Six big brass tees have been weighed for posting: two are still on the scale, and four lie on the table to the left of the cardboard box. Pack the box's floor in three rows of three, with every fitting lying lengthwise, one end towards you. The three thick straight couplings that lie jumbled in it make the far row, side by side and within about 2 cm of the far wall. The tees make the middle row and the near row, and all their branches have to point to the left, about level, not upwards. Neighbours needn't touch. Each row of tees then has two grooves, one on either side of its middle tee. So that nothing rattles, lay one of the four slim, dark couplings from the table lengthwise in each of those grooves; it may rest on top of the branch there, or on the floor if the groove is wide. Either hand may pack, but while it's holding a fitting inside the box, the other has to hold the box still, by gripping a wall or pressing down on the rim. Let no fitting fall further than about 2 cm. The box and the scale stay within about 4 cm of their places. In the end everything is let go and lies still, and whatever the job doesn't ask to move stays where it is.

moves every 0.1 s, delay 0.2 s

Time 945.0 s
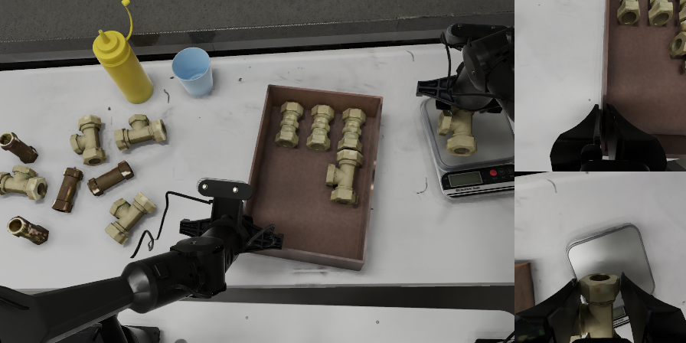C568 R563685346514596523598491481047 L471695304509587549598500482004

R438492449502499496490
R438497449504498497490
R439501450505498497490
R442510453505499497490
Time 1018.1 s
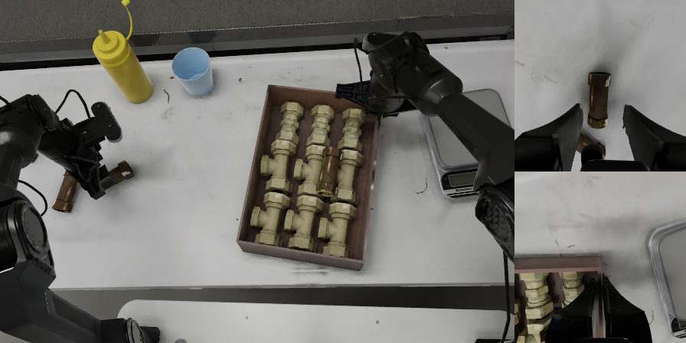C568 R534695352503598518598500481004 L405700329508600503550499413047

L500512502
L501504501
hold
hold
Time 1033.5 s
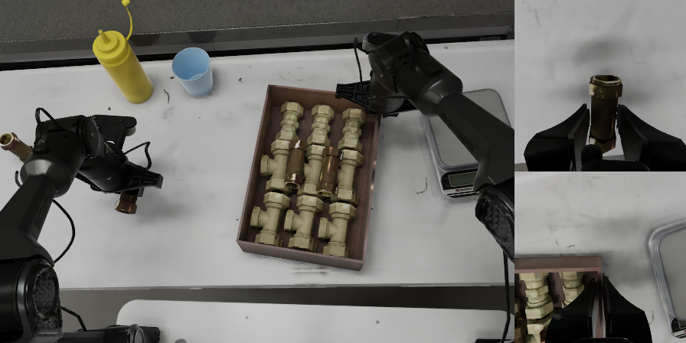C568 R534695352503598518598500481004 L425693318500600503598501482031

L583484486500509499490
L582483489501507499490
L583484490501505499490
L583488490
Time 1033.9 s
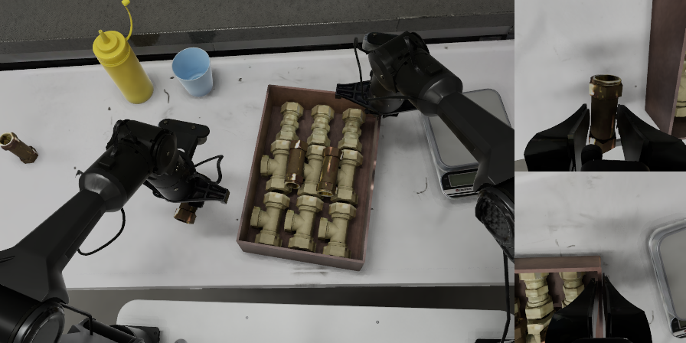C568 R534695352503598518598500481004 L454688311502600503595499469031

L583491490500499499490
L580494491501495498490
L579496491501491497490
L564504494500486498490
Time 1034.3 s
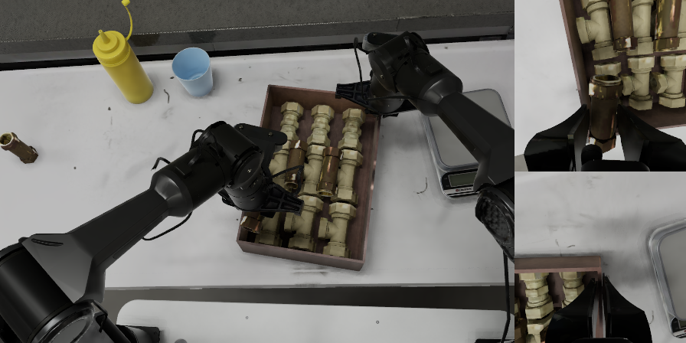C568 R534695352503598518598500481004 L482685306505600503594496465031

L551510496500483500490
L528507500500487501490
L513500503502493500490
L504493505503497499490
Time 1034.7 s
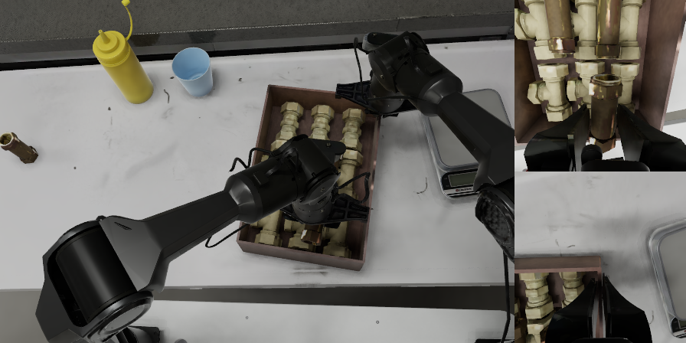C568 R534695352503598518598500481004 L503689301505600501597495478031

L502491506503499499490
L502491506503499499490
L502491506503500499490
L502492505
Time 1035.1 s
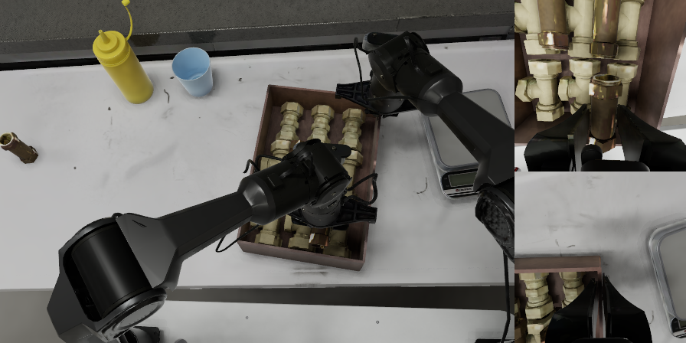C568 R534695352503598518598500481004 L505690301504600501598496482031

L500494503
L500495501
L499497500
L500497500
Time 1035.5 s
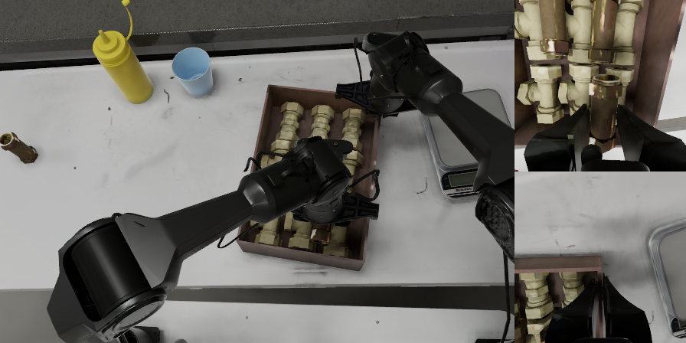C568 R534695352503598518598500481004 L505689302505600503598496481031

hold
hold
hold
hold
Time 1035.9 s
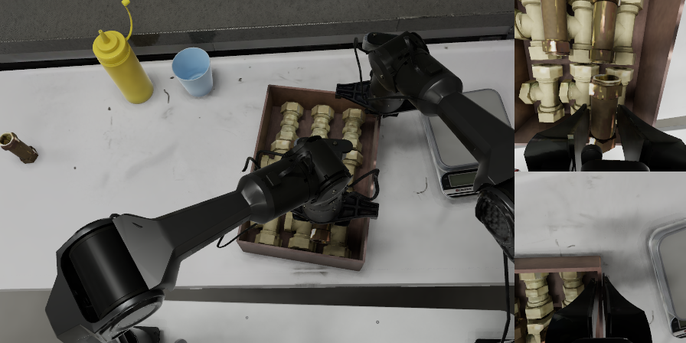C568 R534695352503598518598500481004 L505688302505600503598496482031

L500514500498500502490
L500528500497501504490
L500534500497501504490
L500536500498501503490
L500526499
L499516499
L499510499
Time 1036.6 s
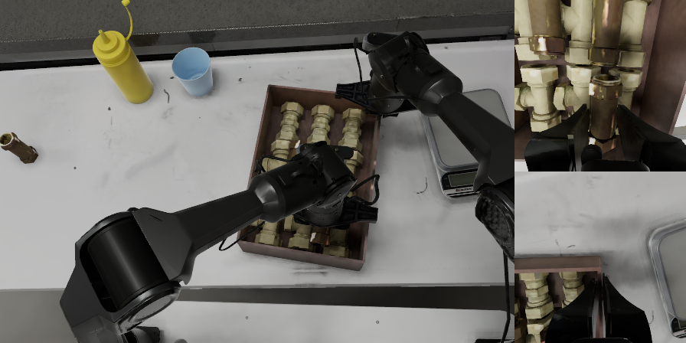C568 R534695352503598518598500481004 L505697302501600501598499482031

L498508499
L498507499
L498508499
L498507499
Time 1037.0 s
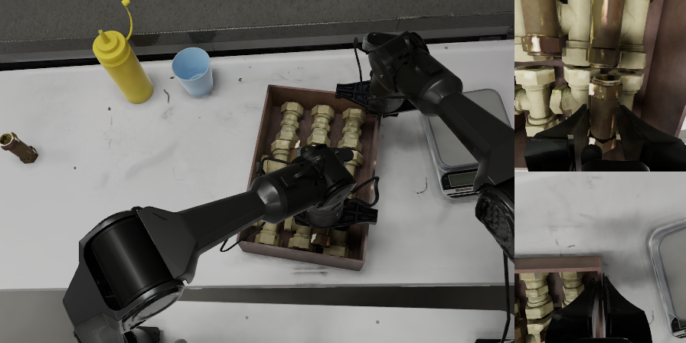C568 R534695352503598518598500481004 L505698302502600501598499482031

L499504499
L499502499
hold
hold
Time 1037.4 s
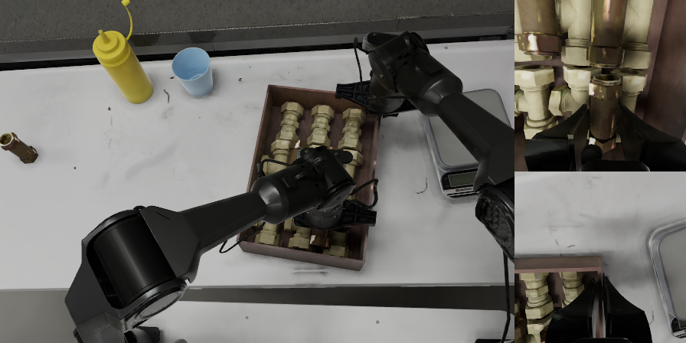C568 R534695352503598518598500481004 L505699302501600501598499481031

L500501500499500501514
L500501500499500501507
L500501500500500501505
hold
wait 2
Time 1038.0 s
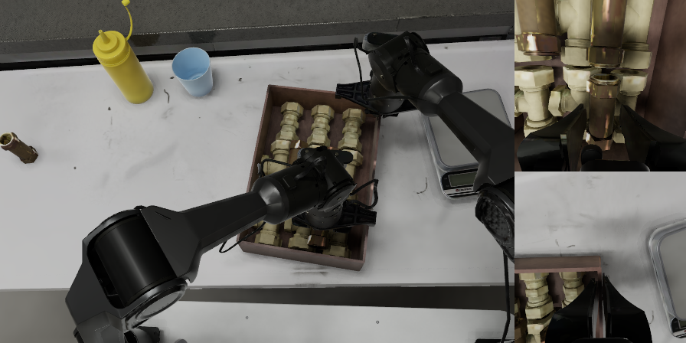C568 R534695352503598518598500481004 L505699302501600501598499481038

hold
hold
hold
L499480499500499499500
L499460499
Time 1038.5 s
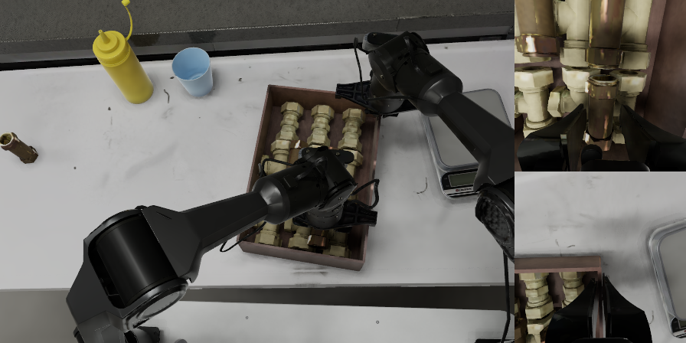C568 R534695352503598518598500481004 L505699302501600501598499480038

L497450506502499495500
L496446512504499491500
L485461535508495486500
L476475556511491482500
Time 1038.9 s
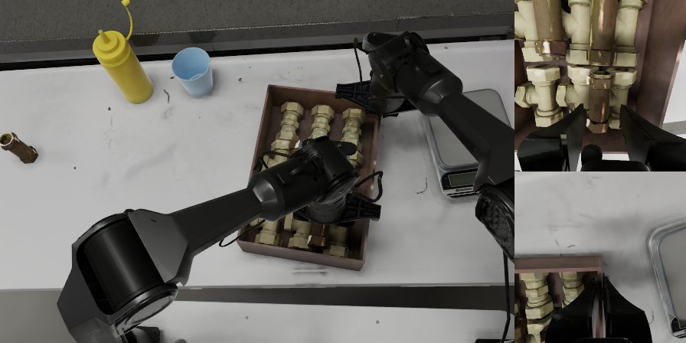C568 R534695352503598518598500481004 L505688304504600503598497481038

L466487570515487481500
L461493575518486481500
L455494573520485483500
L451492571522485485500
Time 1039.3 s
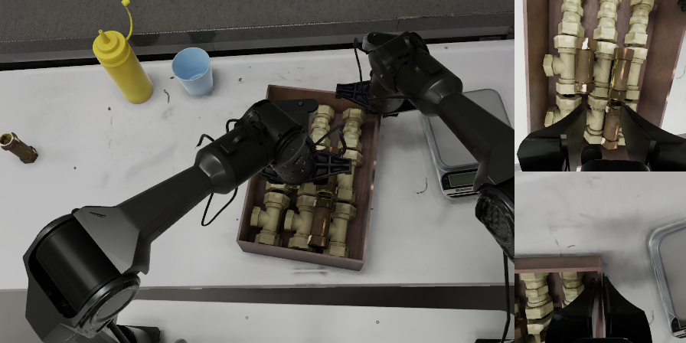C568 R534695352503598518598500481004 L497683320517598514598484490038

L444491566524484488500
L439489563526483491500
L432487557526482494500
L428485553527482496500
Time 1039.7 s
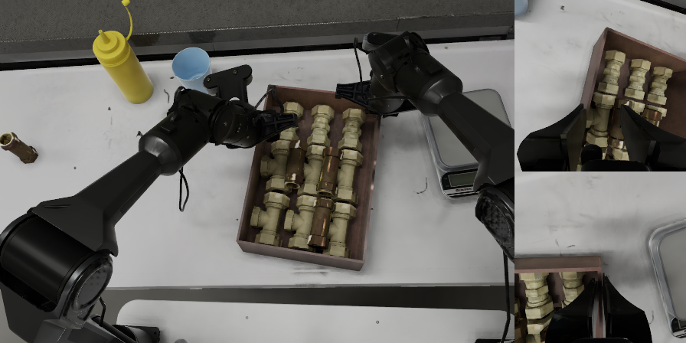C568 R534695352503598518598500481004 L476686344525589538596472504038

L422483546527481499500
L419481541527480501500
L415479532527480504500
L412478526527479507500
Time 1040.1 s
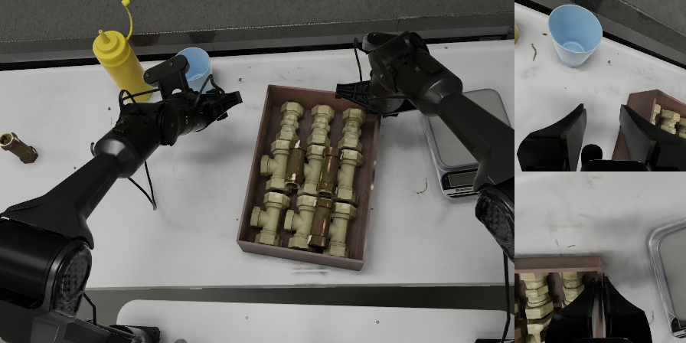C568 R534695352503598518598500481004 L452687357516579559594469516038

L409477517526479510500
L407475511525478512500
L407474502524478515500
L407473495523478517500
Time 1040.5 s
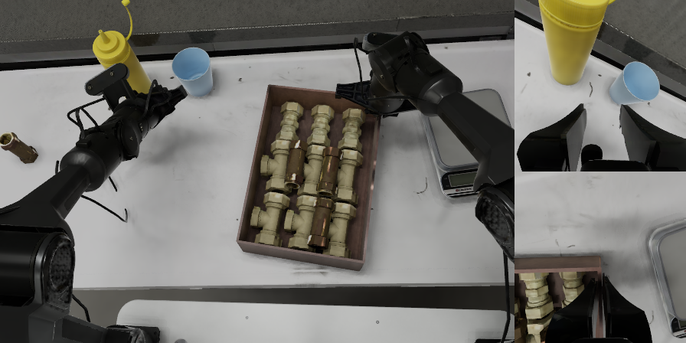C568 R534695352503598518598500481004 L429687361499569573591471529038

L407472485521477519500
L408472478519477521500
L411474470517476523500
L413475463515476525500
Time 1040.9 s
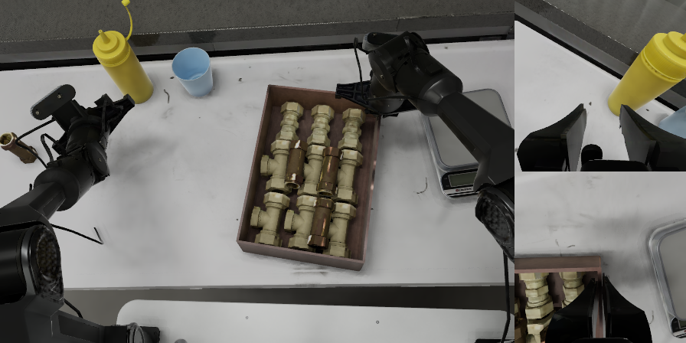C568 R534695352503598518598500481004 L401686357473555579587479545038

L422481461511477526500
L431485462508479526500
L454499476507486521500
L472511489506492516500
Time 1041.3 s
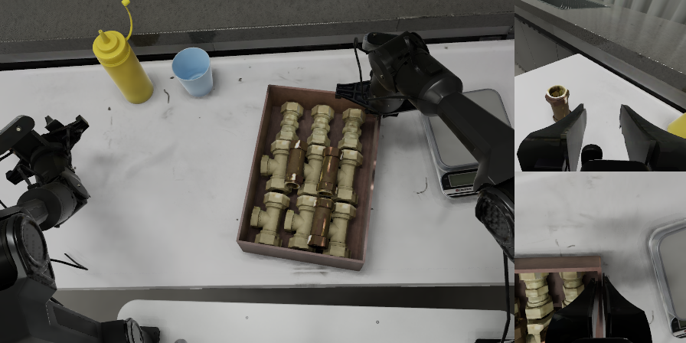C568 R534695352503598518598500481004 L376685346445541573578492562038

L485504497507496511500
L490490501508497509500
L491480502509498508500
L491477502508498508500
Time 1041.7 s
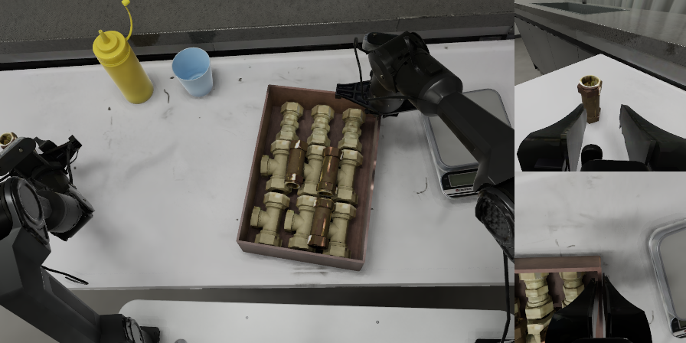C568 R534695352503598518598500481004 L369694341436537568573501569038

L492478502508498508500
L492478502508499508500
L493480502507499507500
L494484501506499505500
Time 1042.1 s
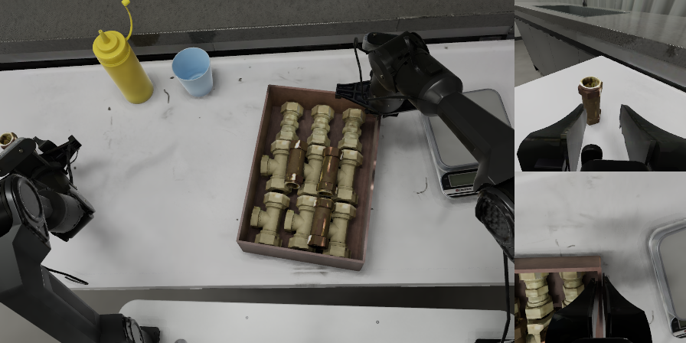C568 R534695352503598518598500481004 L368692341435533568572501569038

L496489501504499504500
L497493500503499503500
L499496500
hold
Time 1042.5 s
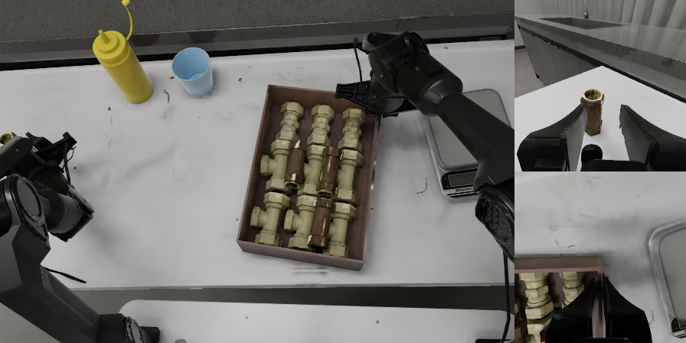C568 R534695352503598518598500481004 L367689342433528569572500569038

hold
hold
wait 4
L497514498500490499510
L494529496500480499510
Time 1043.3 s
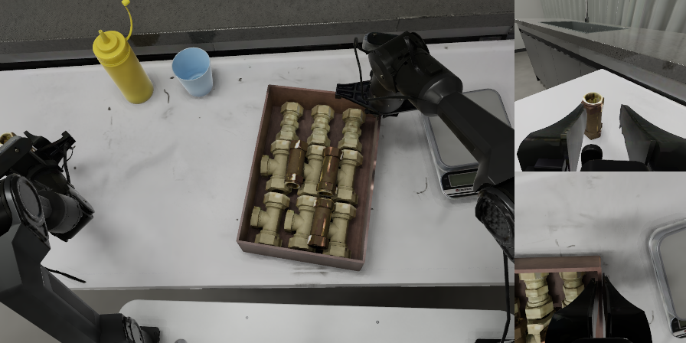C568 R534695352503598518598500481004 L366688342433526569572500570038

L485527504500481499505
L475513511501487502500
L472500516502495504500
L474498517502499503500
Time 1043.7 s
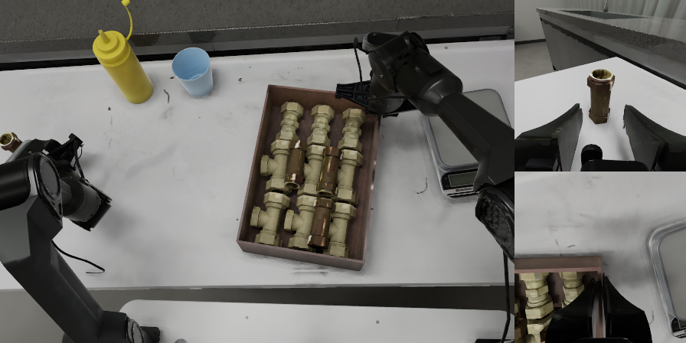C568 R534695352503598518598500481004 L365698341423531556559500581047

L483498511
L493497508
L498497506
L499497506
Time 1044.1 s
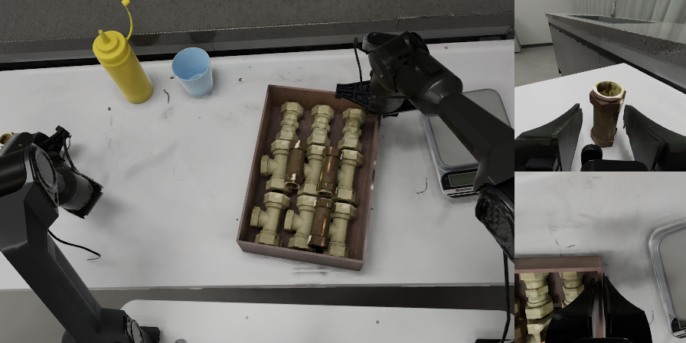C568 R534695352503598518598500481004 L357699345420528554556500583047

L500497505
L500497505
L500497504
L499497503
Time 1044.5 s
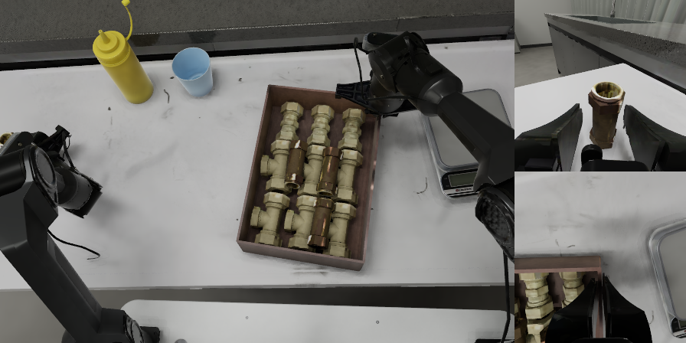C568 R534695352503598518598500481004 L357699346421527554556500583047

L499497502
L500497501
L500497500
L500497500
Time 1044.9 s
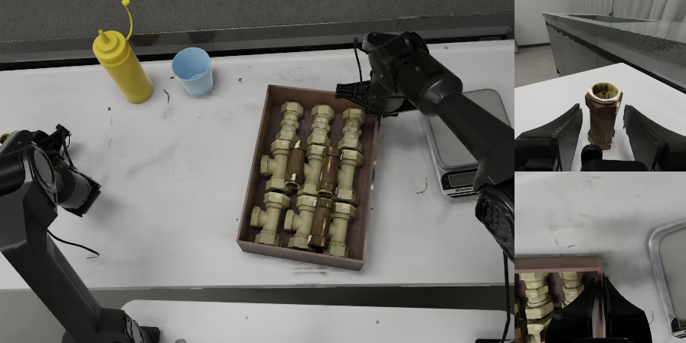C568 R534695352503598518598500481004 L357699346421528555557500582047

hold
hold
hold
hold
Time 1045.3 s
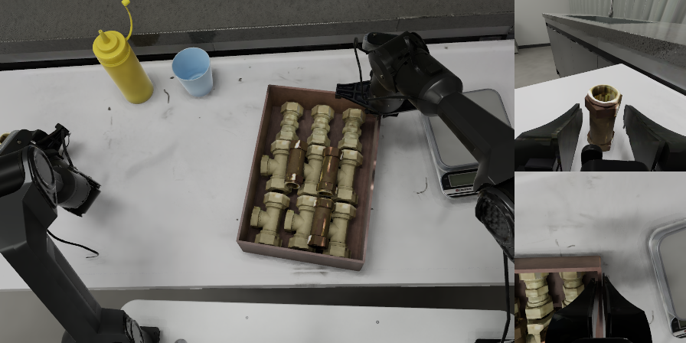C568 R534695352503598518598500481004 L357699346421528555557500582047

hold
L500500500500500500460
L500500500500499500460
L500500500500500500468
L501501500500500500472
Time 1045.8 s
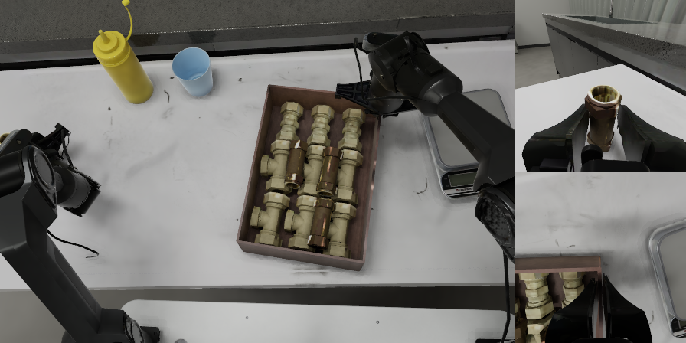C568 R534695352503598518598500481004 L357699346421527555557500582030

L500501500500500500472
L500500500500500500472
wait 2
L500480500
L500460500
L498442495
